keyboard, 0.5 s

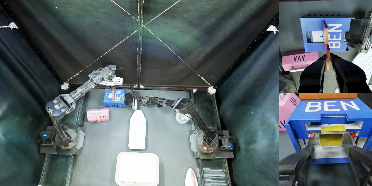R -97 1228 528, -98 20 6, 7 0 100, 52. L -160 1057 535, 1 100 3, 100 -1 -3, 4. Camera 1255, 2 90 43, 100 -2 0

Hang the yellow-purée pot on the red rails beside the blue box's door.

R> d54 r7 s3 x1 L> a2 r14 i1 l1 x4
